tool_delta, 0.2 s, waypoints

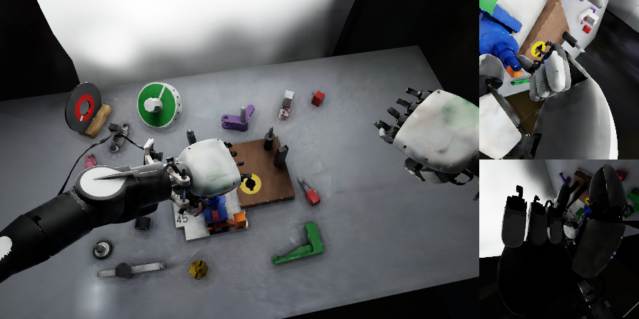R 266 453 233, -32 95 5, 66 26 -70, 34, tips 43 104 69, 46 44 74, 27 74 4, 40 74 -9, 51 73 -27. L -53 573 189, 28 86 -43, 83 0 56, 21, tips 36 -97 68, 35 -49 70, 12 -75 5, 24 -77 -10, 38 -77 -26. Camera 640, 0 90 43, 100 0 0

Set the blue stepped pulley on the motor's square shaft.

R500500500500500500506t500500500i500501500 L474515485501499505507t500500500i500500500
